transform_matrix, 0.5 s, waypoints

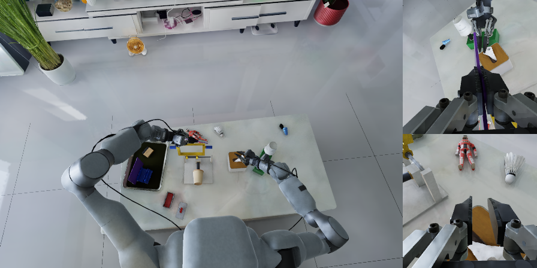R 520 -214 174, 58 58 -58, 70 -71 0, 20. L 519 30 412, 2 -83 -56, -86 27 -43, 3. Camera 69 29 1474, 42 -2 -91, -7 -100 -1
right matrix: 0.408 0.704 0.581 0.520 0.406 -0.710 0.575 -0.214 0.818 0.001 -0.576 0.174; gripper: 0.020
left matrix: -0.509 -0.860 0.018 0.519 -0.487 0.271 -0.831 0.030 0.710 -0.432 -0.557 0.412; gripper: 0.003

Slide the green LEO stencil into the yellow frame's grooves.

right matrix: 0.408 0.704 0.581 0.520 0.407 -0.710 0.575 -0.214 0.817 0.002 -0.576 0.174
left matrix: 0.051 -0.992 -0.111 0.571 -0.436 0.078 -0.896 0.056 0.898 0.094 -0.429 0.426; gripper: 0.000
